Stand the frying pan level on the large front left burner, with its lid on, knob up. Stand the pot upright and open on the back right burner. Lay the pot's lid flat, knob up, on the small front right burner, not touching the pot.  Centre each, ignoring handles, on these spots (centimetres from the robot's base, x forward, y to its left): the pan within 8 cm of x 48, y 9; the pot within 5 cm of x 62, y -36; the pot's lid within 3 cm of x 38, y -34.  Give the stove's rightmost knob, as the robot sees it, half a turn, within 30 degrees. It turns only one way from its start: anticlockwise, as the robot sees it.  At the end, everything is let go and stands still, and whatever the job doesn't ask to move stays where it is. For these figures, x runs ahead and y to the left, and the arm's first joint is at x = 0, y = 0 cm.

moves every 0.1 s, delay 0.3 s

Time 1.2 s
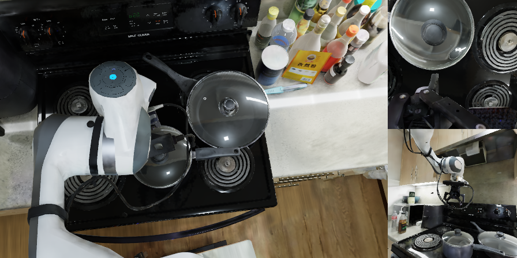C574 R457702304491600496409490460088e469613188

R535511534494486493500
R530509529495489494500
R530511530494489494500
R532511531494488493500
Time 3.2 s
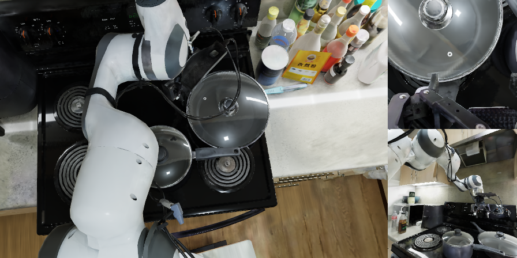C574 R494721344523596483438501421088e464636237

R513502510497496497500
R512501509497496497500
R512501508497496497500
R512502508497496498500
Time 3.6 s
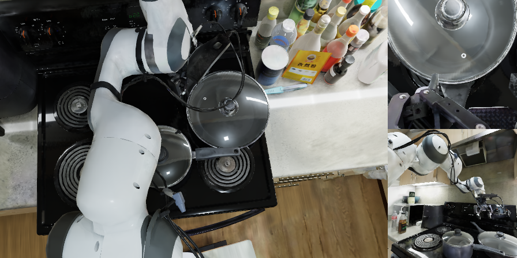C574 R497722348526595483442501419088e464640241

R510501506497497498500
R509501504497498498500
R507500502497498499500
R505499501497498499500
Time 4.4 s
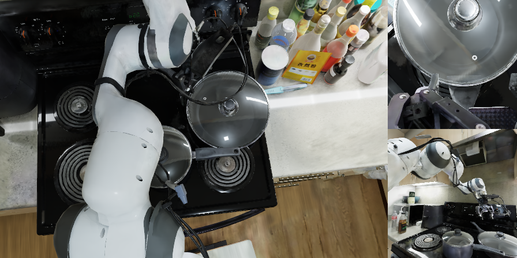C574 R500723350528594483445501417088e465644245

hold
hold
hold
hold
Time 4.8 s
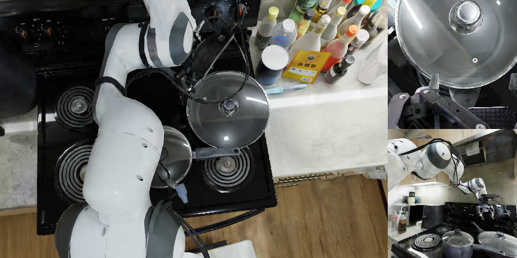C574 R501723350529594482446500416088e465644245

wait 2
R494507504
R488514507
R481525513501500501500
R474534518
R474535519502502502500
R473538522503502502500
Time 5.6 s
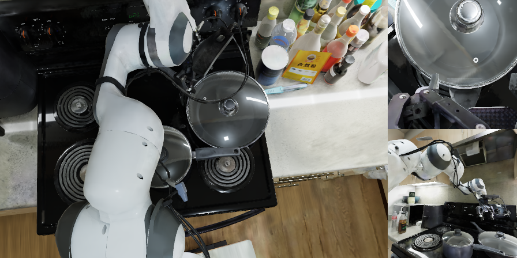C574 R500725351529594481446499416088e464646246

R474541523504503503500
R478533520505503503500
R484534516505503503500
R490534511505503503500
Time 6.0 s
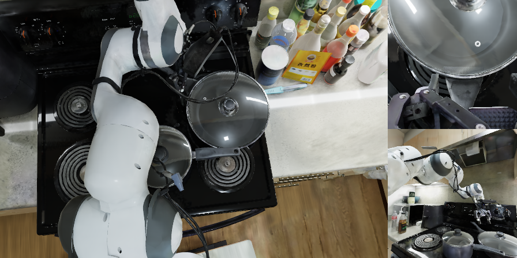C574 R493735354529594480448498415088e463651250

R493537508504503503500
R495540504504504503500
R496538502503504503500
R497534501503504503500
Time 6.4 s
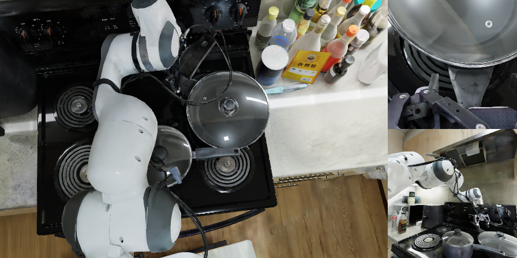C574 R491744357529594481448499415088e462656253

R496528501504504503500
R495523501504504503500
R494516500504504503500
R494510500504504503500
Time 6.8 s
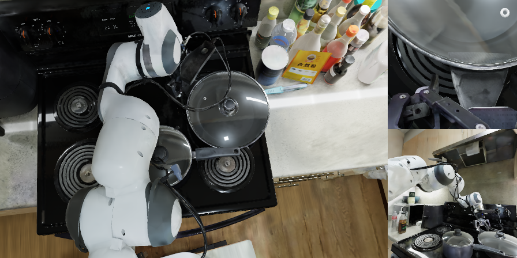C574 R492754357529594481448499415088e462660254

R493506501504504504460
R493504501504503504460
R493504500503503504460
R493504500503503503460
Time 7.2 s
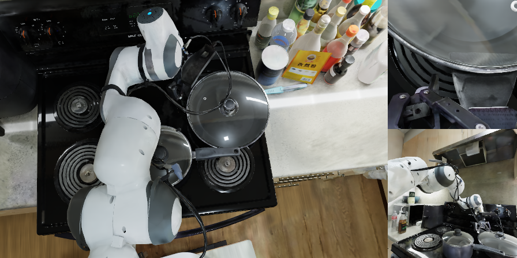C574 R493757357529594481448499415084e463661255

R494503500503503503460
R496502499502502502460
R496502499502502502460
R497501498501502501460
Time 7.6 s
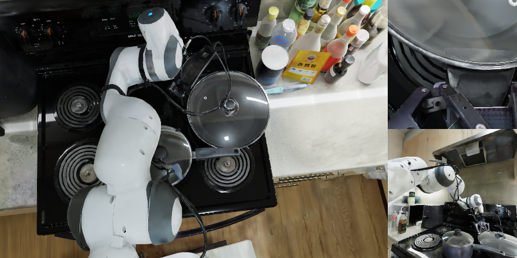C574 R492758357528594482447500415056e463660255

R497501498
R497501498
R497501497
R497501497
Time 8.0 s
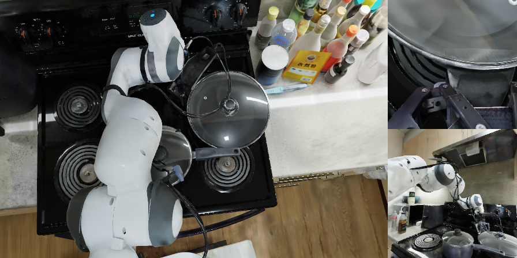C574 R492758358526595484445501416055e463659254

R495501496498498498490
R494501496497496496490
R491501494494492492490
R488501493492488488490
R488500492491486485490
R489500493491484484490
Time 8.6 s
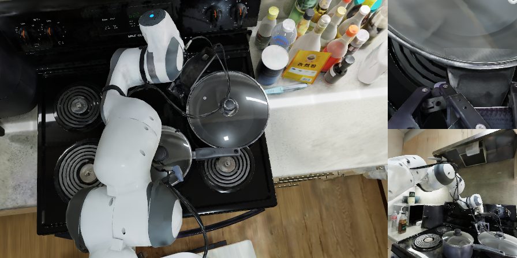C574 R490758357527595484446501416055e462659254

R493499493491484483490
R497498494492484482490
R500495495492486483490
R502492496493487485490
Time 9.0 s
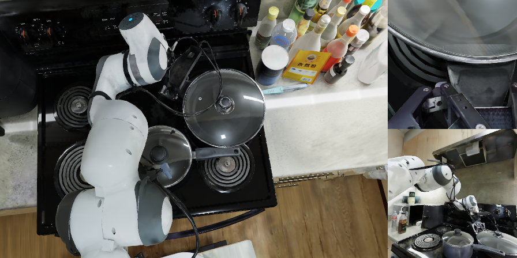C574 R485758355539590482457501410053e457659253

R505483498494490488490
R509474499496493491490
R512455497496494493490
R514437494497494493490
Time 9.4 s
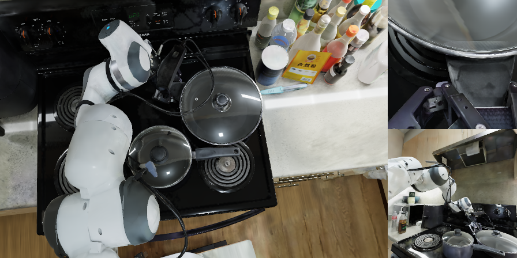C574 R482759353550585483466501406052e452659253

R514421488497490493490
R515424489498491493490
R517432491498492492490
R520429486498489491490
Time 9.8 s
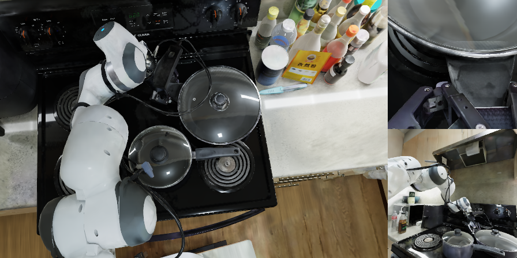C574 R480756352550585483469500405051e451656251

R521424481498485490490
R522430486498486490490
R520422483500484491490
R521433489500487491490
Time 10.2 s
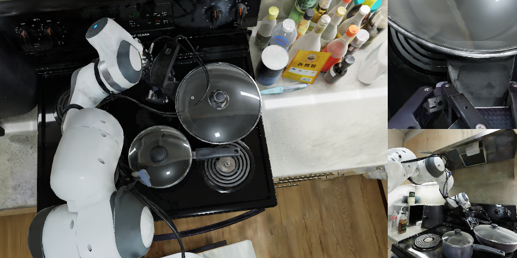C574 R479746348550585485474499403051e451647245

R522443494501489491490
R523453499500492491490
R524460505501494491490
R524462508501494491490
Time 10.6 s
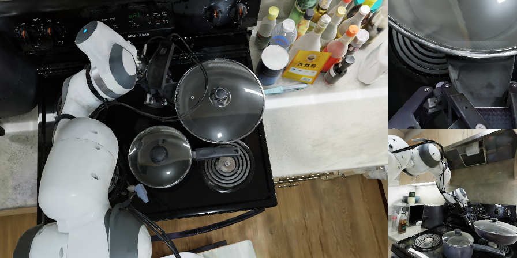C574 R478736342551585489482498402051e452638238

R524462511501494491490
R521463510501495492490
R514470508501496493490
R507481505500498495490
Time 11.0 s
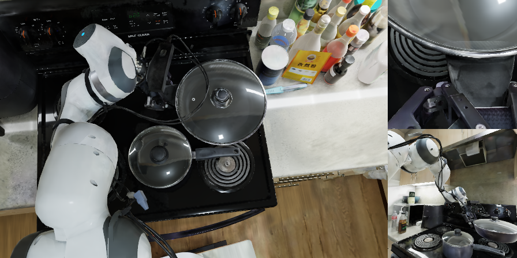C574 R480734342554584491485499401051e452636236

R502493502
R499502500
R499506501
R500506502
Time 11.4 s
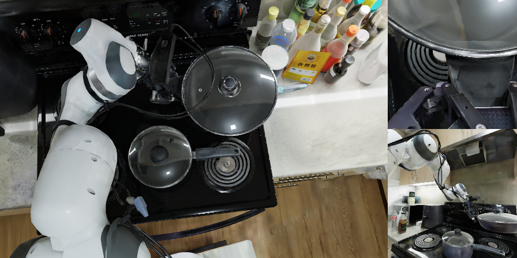C574 R484725344558581495489502401051e452634234

R501505503
R501503504
R500501503
R501500502
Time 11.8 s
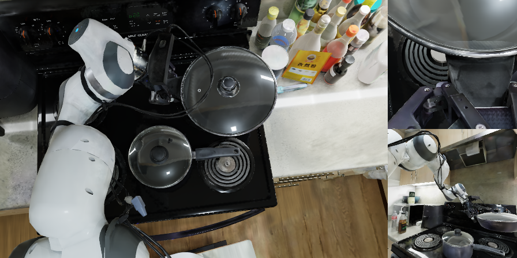C574 R484726343559581493488500401051e452634234

R501499501
hold
hold
hold
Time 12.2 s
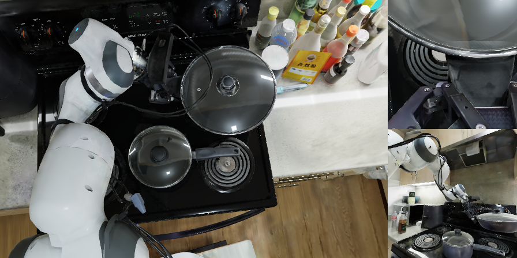C574 R484726344559580493488500401051e451635235

hold
R498501499
R498501499
R498501499
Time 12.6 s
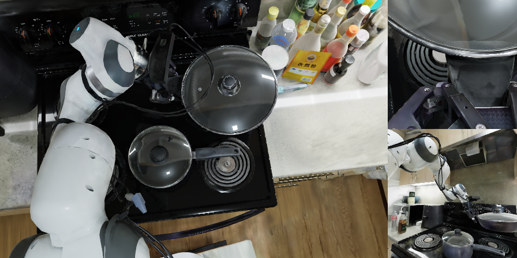C574 R484726344559580493488500401051e451635235

R489498492500498501490
R480494485500497501490
R470490477500495501490
R463485469500493500490
R460481462501492500490
R469483466501494500490
R471485463501494500490
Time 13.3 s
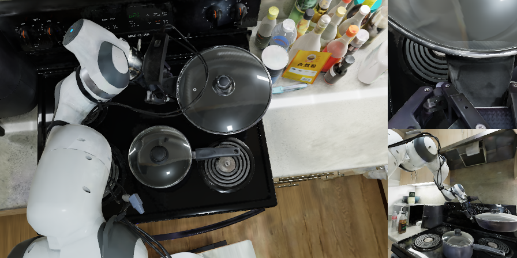C574 R478726342558581495492499400051e451633233

R472487463501494500490
R469488461501493499490
R474490466501494500490
R471491465501494500490
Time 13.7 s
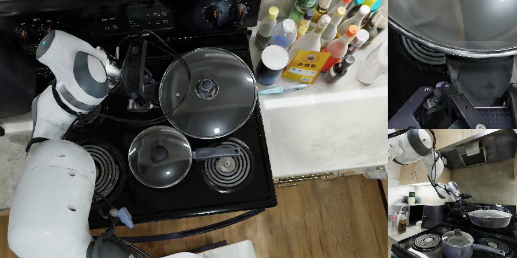C574 R467722335559581499498500400051e450628225

R470492464501493500490
R467492462501492499490
R473493467501494499490
R471494466501494500490
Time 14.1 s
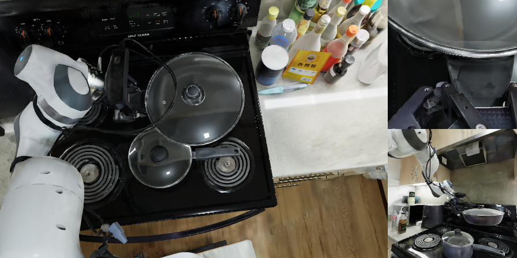C574 R458720328558581502505499400051e450624219

R470495465501493500490
R467496463501492500490
R474496468501494500490
R472495467501494500490
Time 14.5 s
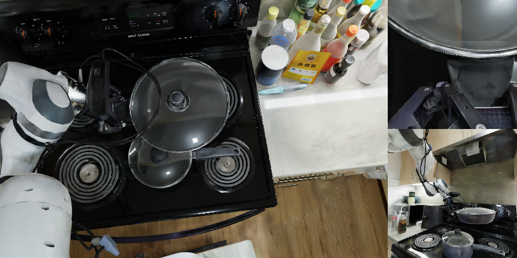C574 R448719321558581506511499401051e450621214

R471495466501493499490
R468495464501492499490
R474495468502494499490
R472495467502494500490
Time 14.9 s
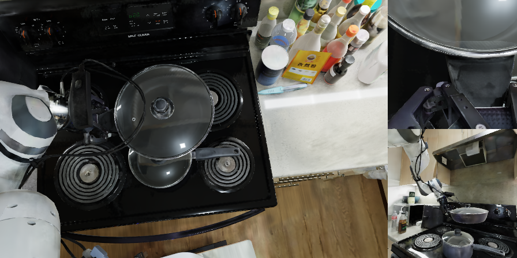C574 R438720314557581509517499402051e450619209

R472494466501494500490
R469494464501493499490
R475495469501494499490
R473495467501494500490
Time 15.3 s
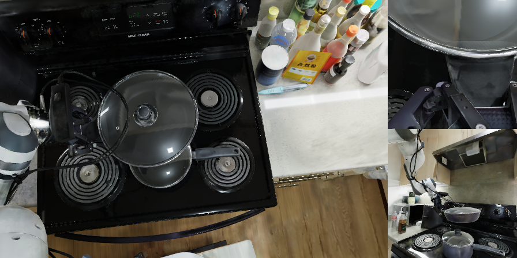C574 R428720307557581514524500403051e450618206

R472495467501493500490
R469495464501493500490
R476495468501494500490
R474495467501494500490
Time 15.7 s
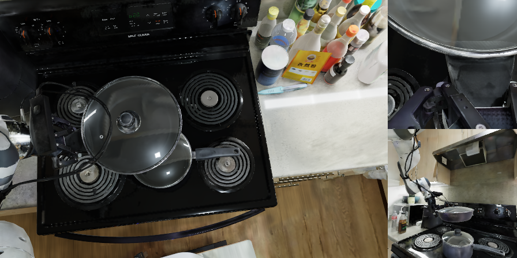C574 R418719300556581517530500405051e449617203

R473495466501494500490
R470495463500493499490
R476496467500495499490
R474496466500495500490
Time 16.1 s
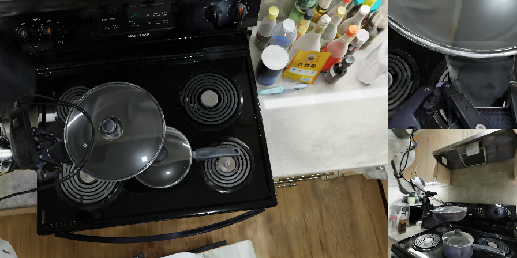C574 R407719293554581522538500407051e448617200

R473496466500495500490
R470496464500494500490
R476496468500495500490
R473497467500495500490
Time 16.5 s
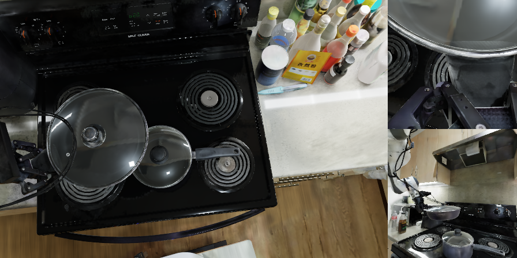C574 R399719287553581526543500410051e447617198

R472498467499495500490
R469499465499494500490
R467507465499494500490
R466516465499495500490
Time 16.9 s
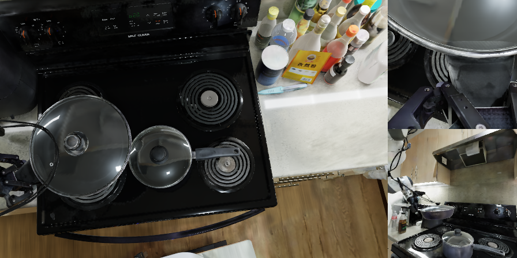C574 R389719279551580530549501413051e445617197

R475516474498497500490
R483527481
R488536488498499500490
R492534492
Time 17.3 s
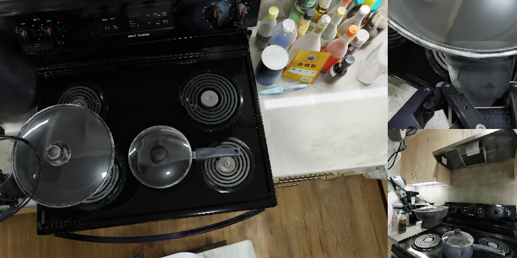C574 R380722271549580534555501417051e443617196

R495540494
R497544495
R500542496
R502544496
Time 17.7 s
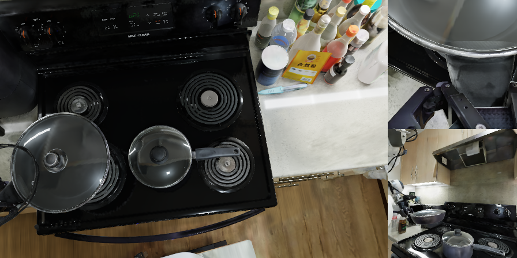C574 R377731269550581532556499417051e438620199

R504542496
R505538496
R506531496
R507525496
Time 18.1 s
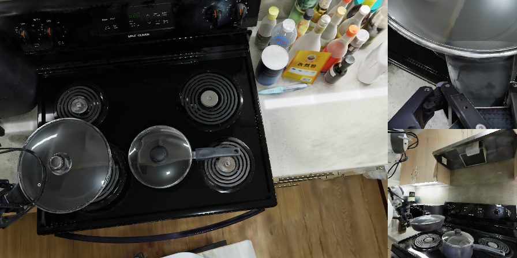C574 R376743268549581533556499417051e433623203

R508519496
R509515496
R509513496
R509509495
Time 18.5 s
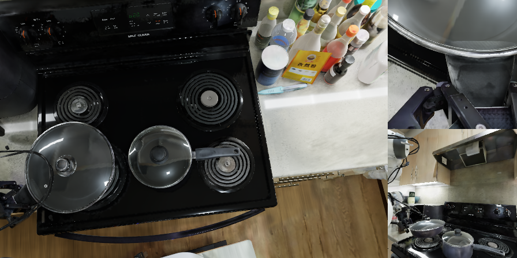C574 R376752269549581533557499417051e429626206

R510508494
R510509494
R511509494
R511510494
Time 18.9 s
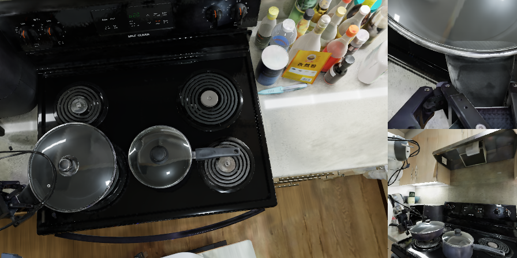C574 R376755269549581533557499418051e428627207

R511508494
R510505494
R509503494
R509501494
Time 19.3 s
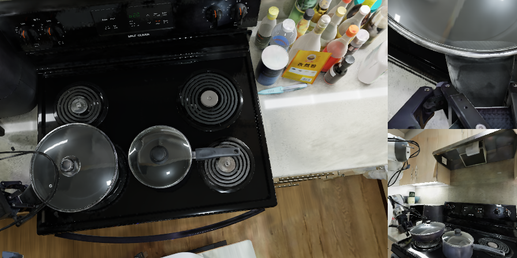C574 R377758269549581533557499418051e427627208

R509501493
R508500494
R507498495
R504495496
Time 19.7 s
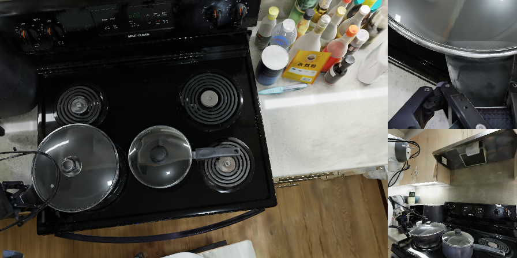C574 R377759269549581533556499417051e427628208

R502494497
R501495498
R500497499
hold
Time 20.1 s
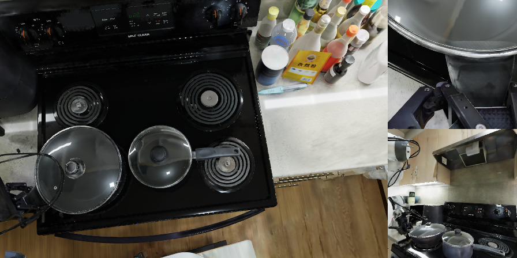C574 R379759268549581533556500417051e428627207

R499501499
R498502500
R498502500
R499502500
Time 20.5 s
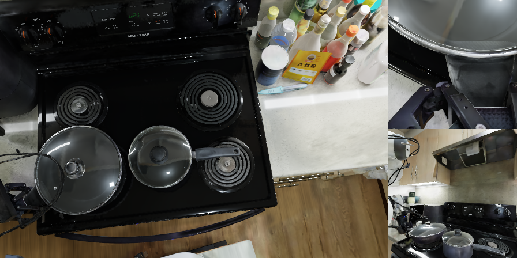C574 R380758268549581533556500417051e429626206

R499502500
R499502500500500500536
R499502500500500500536
R499502500500500500536
R498505498499501501528
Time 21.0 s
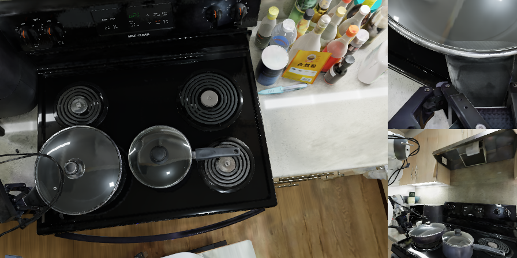C574 R380758268549581533556500417051e429626206

R499511497498501500518
R500514496498501500508
R500514496
R499512496
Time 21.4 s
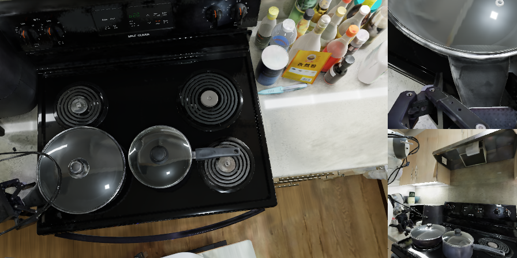C574 R379755269548580535556502417088e430625206

R498509498
R496505499
R495502500
R496502499
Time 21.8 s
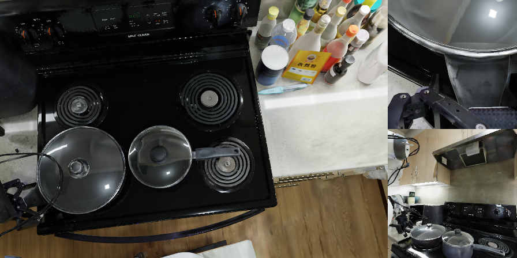C574 R380758268550580534556500417087e429626206

R496503499
R495491498
R494479496
R494456495499501502500
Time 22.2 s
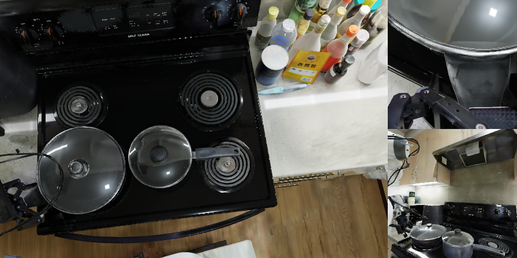C574 R380758268549580534556501417087e429626206

R496435494500501501500
R510422497502507504500
R523419499503513508500
R535425501504517511500
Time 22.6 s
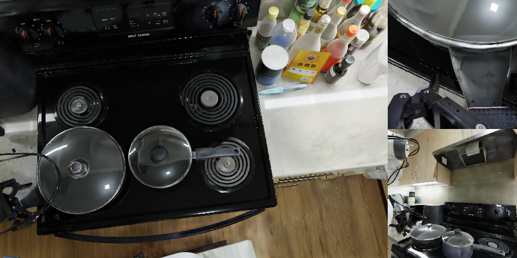C574 R375750268547582532553503415087e432624204

R544433503504520512500
R549447502504523512500
R550457500504524512500
R549470498502525511500
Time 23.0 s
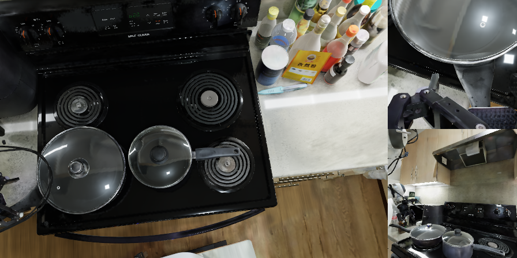C574 R378732270542586529540511409087e441618198

R547479497501526510500
R545486498501526510500
R544489499501527511500
R542490499501526511500
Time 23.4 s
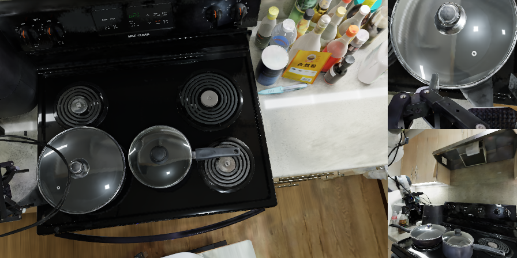C574 R389722272537591521514517403087e452614192

R541490500501526512500
R540490500501526512500
R540490499501526512500
R539490499501526512500
